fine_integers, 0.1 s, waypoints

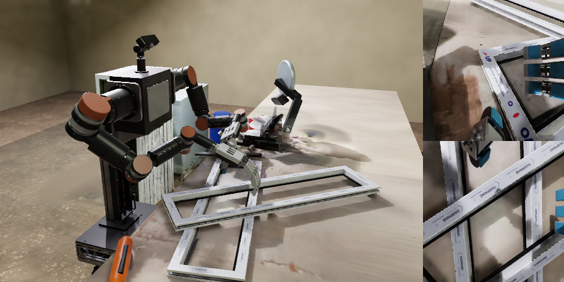R 538 -176 112, -30 -2 -95, -83 50 25, 142, tips -102 -34 149, -164 -201 127, -135 -219 124, -106 -237 122. L 443 215 61, 54 17 -83, 43 -90 9, 62, tips -102 58 140, -112 135 142, -82 148 140, -54 162 136. Camera 990 -1678 863, -32 88 -34, 94 34 0
53848,-17642,11245,14336,-24736,-1915,14198,-10194,-3385,14950,-16399,-20057,12695,-13512,-21944,12430,-10554,-23723,12238,44325,21523,6143,-28843,-6900,-9093,6177,-10185,5770,13985,-11161,13519,14226,-8234,14774,13970,-5413,16163,13581

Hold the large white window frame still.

53827,-17673,9065,14287,-24696,-2038,14152,-10159,-3375,14953,-16390,-20046,12704,-13457,-21870,12485,-10514,-23663,12280,44532,21422,3992,-28855,-6889,-9047,6198,-10188,5752,13993,-11196,13575,14238,-8266,14829,13985,-5439,16211,13596
